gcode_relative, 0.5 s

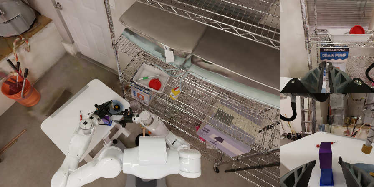R 345 257 101, 7 98 -21, 100 -8 -2, 49. L 423 269 221, 82 -53 -22, -54 -84 1, 9. Camera -100 42 1297, 49 1 -87, 1 -100 -1

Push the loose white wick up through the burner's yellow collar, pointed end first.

T1 G91 G1 X17.4 Y-32.4 Z9.2 A3.5 B0.1 C-3.1 S33.9
T2 G91 G1 X22.5 Y-50.6 Z13.9 A-1.7 B1.9 C-8.8 S0.0
